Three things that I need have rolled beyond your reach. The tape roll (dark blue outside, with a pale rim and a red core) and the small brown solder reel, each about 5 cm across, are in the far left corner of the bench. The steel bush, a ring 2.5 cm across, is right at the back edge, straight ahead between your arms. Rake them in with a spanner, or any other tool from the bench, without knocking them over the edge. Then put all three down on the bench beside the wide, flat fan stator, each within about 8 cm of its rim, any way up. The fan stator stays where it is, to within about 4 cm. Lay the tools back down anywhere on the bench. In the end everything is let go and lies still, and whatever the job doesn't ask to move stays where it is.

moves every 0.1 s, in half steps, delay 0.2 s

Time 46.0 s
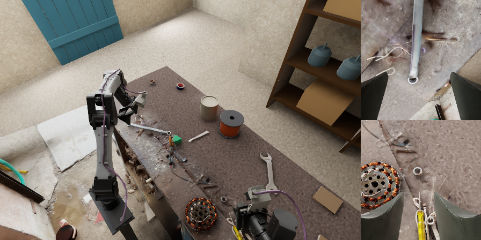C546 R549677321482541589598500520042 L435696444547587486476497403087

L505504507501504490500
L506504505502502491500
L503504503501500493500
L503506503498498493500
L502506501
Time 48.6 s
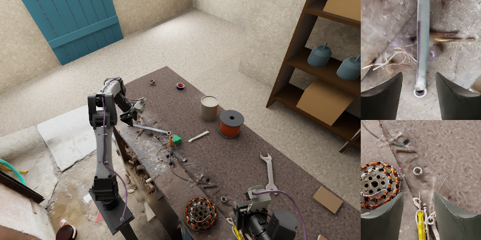C546 R549677321481541589598500520042 L435707447551585486472501404046

L501522490
L501518490
L499516492
L499516492
L501512493
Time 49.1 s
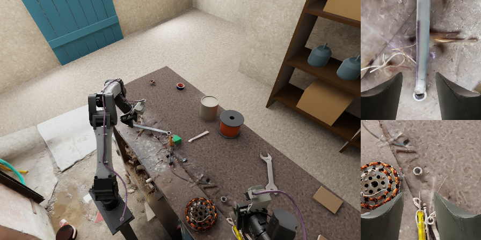C546 R549677321481541589598500520042 L435710446551585486472501404046

L501506496
L500502497500502500460
L500500500502502501460
L500500500502502501474
L498500499500500500485
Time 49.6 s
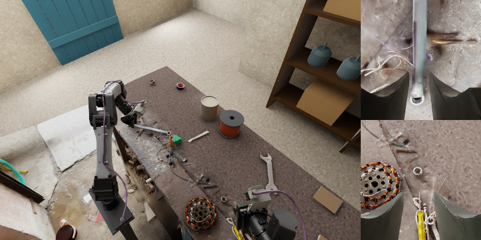C546 R549677321482541589598500520042 L435711446551584484471500404022

L498500499500500500485
L498500499500500500485
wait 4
L500484500502498501490
L500470500
L501430511511492502490
L503388527523488504490
L503372548534482506490
L509366569546478505490
L513382583553474503490
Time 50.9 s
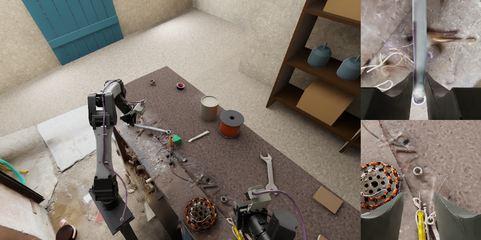C546 R549677321481541589598500520042 L434708446550586487473502404016

L520400578548472502490
L523414568543472503490
L523420565541472501490
L520418565544470501490
L517414565544470501490
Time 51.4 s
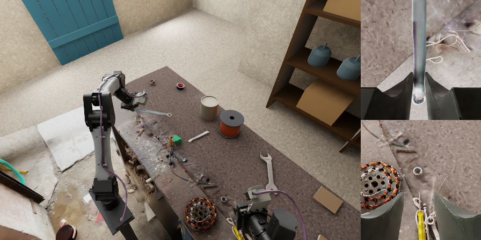C546 R549677321482541589598500520042 L435695464544586525485534407016

L516416567544470501490
L516422570544470501490
L515432571544470501490
L514440573547470501490
L513444577547470501490
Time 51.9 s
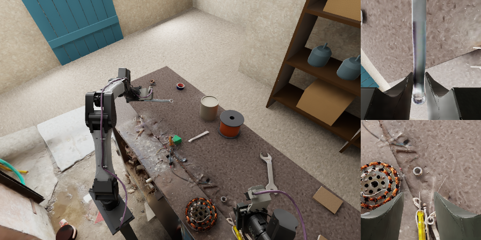C546 R549677321482541589598500520042 L437690481534575557497561421016

L510456577544468501490
L510472580541468501490
L507500580537468503490
L507512580536468502490
L506498585538468501490
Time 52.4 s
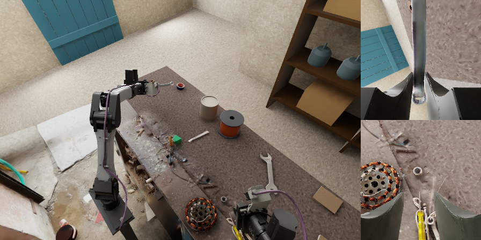C546 R549677321482541589598500520042 L439682497522552583505584446016

L519480588536472502490
L530466587534476500490
L535460575530482499490
L546474563521486497490
L549486553514490496490
